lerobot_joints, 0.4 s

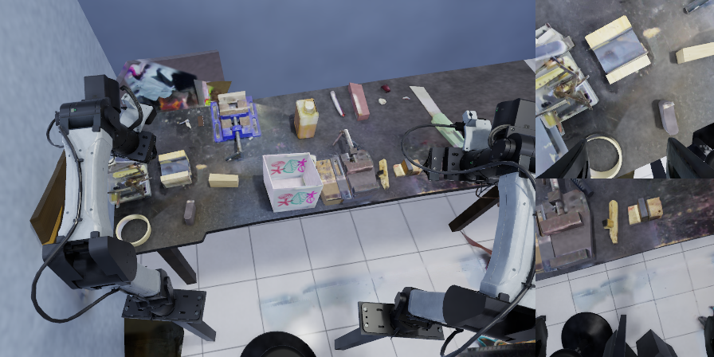R joints -13 77 99 -85 -7 -10, 275 -350 311, 48 3 -88, 0 -100 -3, 98. L joints 13 84 97 -82 6 21, 304 359 270, 37 -3 -93, -16 -99 -4, 48. Camera -142 26 927, 51 3 -86, 7 -100 0
{"right_j1.pos": -12.6, "right_j2.pos": 76.8, "right_j3.pos": 99.3, "right_j4.pos": -84.6, "right_j5.pos": -7.2, "right_j6.pos": -10.2, "right_grip.pos": 100, "left_j1.pos": 12.5, "left_j2.pos": 84.1, "left_j3.pos": 97.2, "left_j4.pos": -81.7, "left_j5.pos": 6.0, "left_j6.pos": 21.0, "left_grip.pos": 49}

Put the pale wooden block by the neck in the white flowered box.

{"right_j1.pos": -12.6, "right_j2.pos": 76.8, "right_j3.pos": 99.3, "right_j4.pos": -84.6, "right_j5.pos": -7.2, "right_j6.pos": -10.2, "right_grip.pos": 100, "left_j1.pos": 11.9, "left_j2.pos": 96.0, "left_j3.pos": 98.6, "left_j4.pos": -77.6, "left_j5.pos": 9.6, "left_j6.pos": 43.9, "left_grip.pos": 48}
